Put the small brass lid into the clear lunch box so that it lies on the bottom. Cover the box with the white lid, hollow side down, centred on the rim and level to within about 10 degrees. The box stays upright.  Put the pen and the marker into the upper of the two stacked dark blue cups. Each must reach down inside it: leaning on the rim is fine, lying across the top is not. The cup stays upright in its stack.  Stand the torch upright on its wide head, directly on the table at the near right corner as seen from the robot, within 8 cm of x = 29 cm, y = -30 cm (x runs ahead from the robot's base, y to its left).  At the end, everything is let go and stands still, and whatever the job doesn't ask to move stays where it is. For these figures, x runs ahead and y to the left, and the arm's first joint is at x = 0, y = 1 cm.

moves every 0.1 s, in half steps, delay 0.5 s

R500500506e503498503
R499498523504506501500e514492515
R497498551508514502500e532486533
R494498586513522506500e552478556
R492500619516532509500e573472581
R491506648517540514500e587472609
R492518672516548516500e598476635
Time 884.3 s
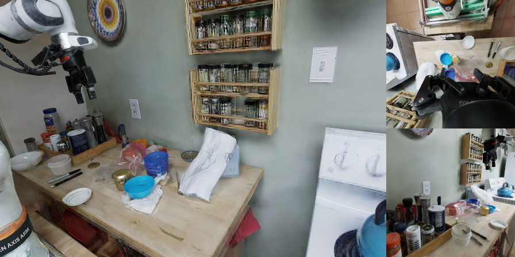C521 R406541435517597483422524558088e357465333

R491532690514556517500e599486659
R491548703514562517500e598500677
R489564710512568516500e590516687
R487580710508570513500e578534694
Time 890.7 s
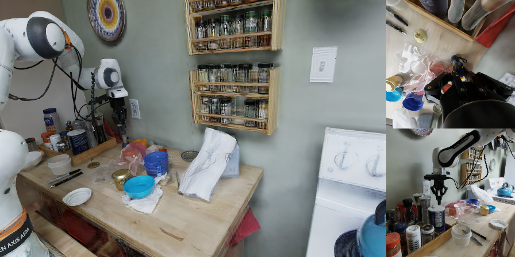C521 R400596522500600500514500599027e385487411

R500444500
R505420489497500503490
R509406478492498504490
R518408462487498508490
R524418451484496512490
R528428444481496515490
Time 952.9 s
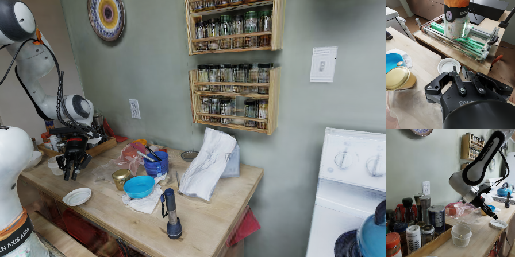C521 R374610426503562422400501497025e373477401

R479522493492504504500
R479518493494504505500
R480518496496506505500
R480516498499506504500
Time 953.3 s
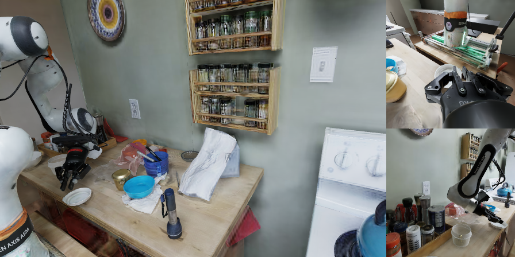C521 R374615419504545411400502496025e371486411

R480518498499506504500
R480520498501506504500
R481518500501506504500
R480518502503506505500
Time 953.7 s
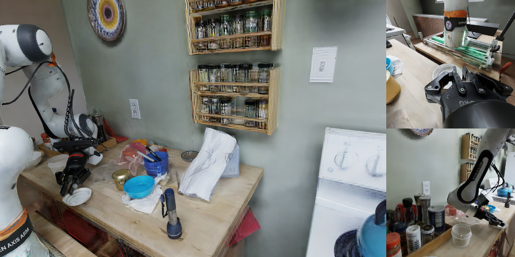C521 R374619417505541409400502496025e371490414

R480516502503504505500
R480516504503504505500
R480514504503504505500
R480514504503506505500
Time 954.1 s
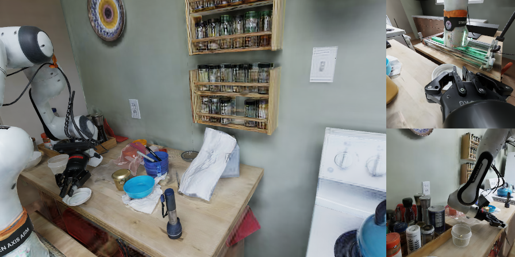C521 R374620416505539408400502496025e371491415

R482514505503506505500
R482514505503506505500
R485512502503504505475
R491510501501504503475
R496506501499502502478
R500502500500502500488
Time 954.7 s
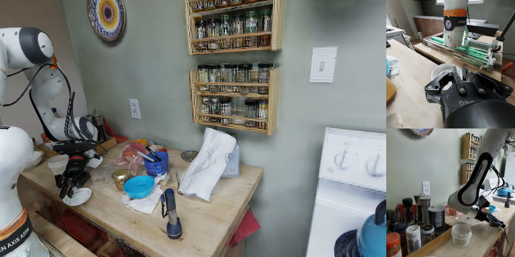C521 R373621416504539408400502496025e371492416

R500500500500502500495
R500500500500500500495
R500500500500500500495
hold
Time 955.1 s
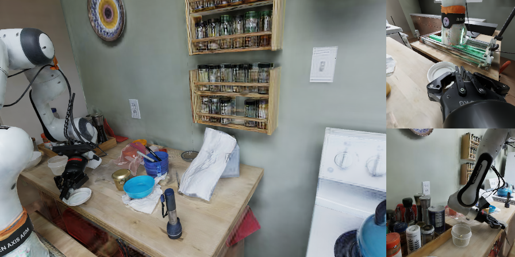C521 R371622416503540409400500497009e371492416

hold
R501488498
R501478498
R500450500
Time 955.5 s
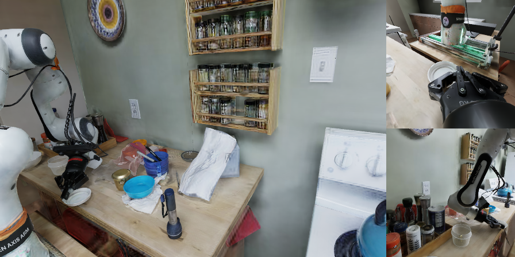C521 R371622416502540409400500498006e371492416

R500422500
R500412508513500492495
R499414516526502483496
R498430518537502474496
R499450516543500469496
R502470515546498466496
R503482511547498464496
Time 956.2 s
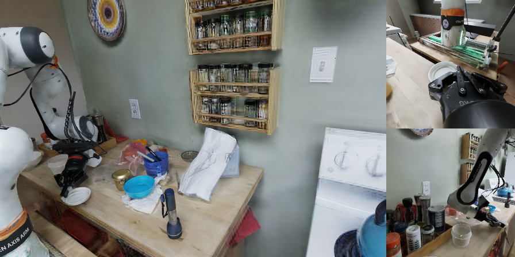C521 R371619417501541409400500498004e372490414

R505488512547498464496
R507488513547500464496
R508488515549500465496
R507486517549500465496
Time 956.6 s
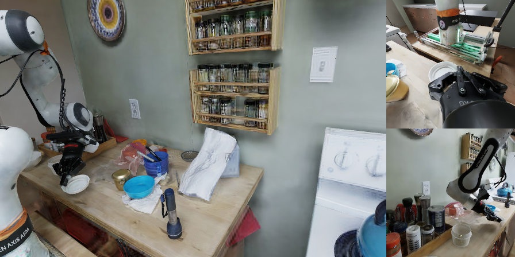C521 R369612423503554416401510502004e372481406

R507486517548500467496
R505486516548500467496
R505486516549500469496
R503486518549500469496
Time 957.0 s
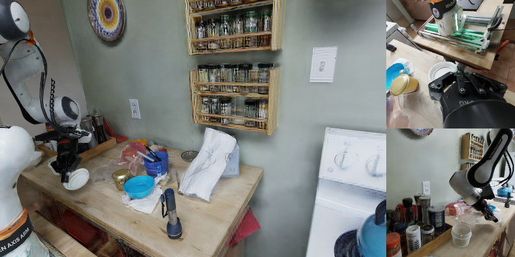C521 R368613429514572432404527509004e370474396

R503486518551500472496
R503486518551500472496
R501486517550502474496
R500488519550502476496
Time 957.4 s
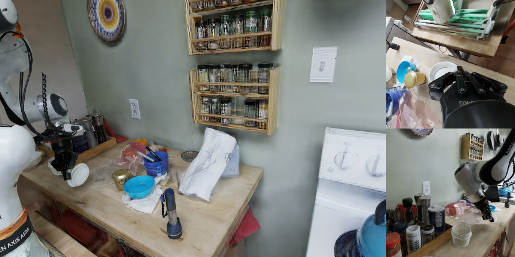C521 R368613434524582448409538517004e369470389

R500488519551502476496
R500488521551502478496
R498488520551502478496
R497488522552502481496
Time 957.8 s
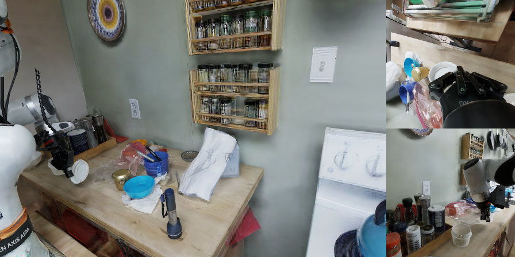C521 R368613440536587468416546529004e369468383

R497488522552502481496
R495488522552500481496
R495490524552500483496
R492492525552500483496
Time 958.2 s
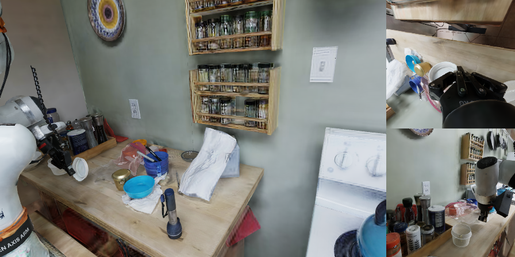C521 R368614445547588489423547543004e368466380

R494498525550502482496
R499504525550502480496
R500508525550500480496
R497512529553500479496
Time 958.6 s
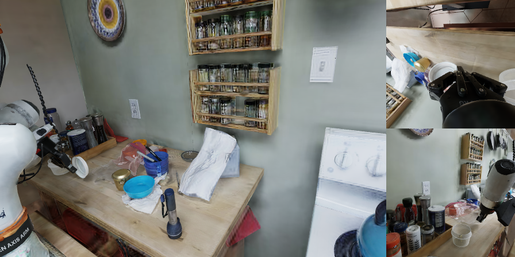C521 R367613450556582510429542557004e366466380

R497514530552498481496
R494516534552498481496
R493512529538496485496
R495514524524496489496
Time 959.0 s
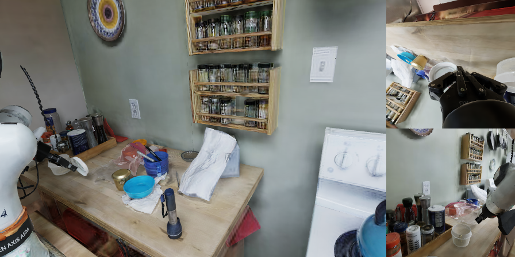C521 R366613454562573529433530568004e363468381

R496512520515496492496
R499510516511496493496
R500508515509496492496
R498504512507494492496
